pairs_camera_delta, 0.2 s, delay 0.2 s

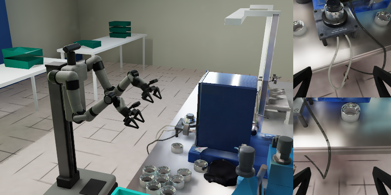R -40 161 1710, 77 64 -8, -36 32 -88, 89. L 66 14 1896, 65 71 -28, -62 27 -74, 89. Base. Camera 855, 0 -94 -34

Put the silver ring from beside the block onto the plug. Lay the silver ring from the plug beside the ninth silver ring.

R: position x=+0 y=+0 z=+0 rotation rx=+0.0 ry=+0.0 rz=-0.1 | base forward=+19 left=-3 turn_left=+0.0
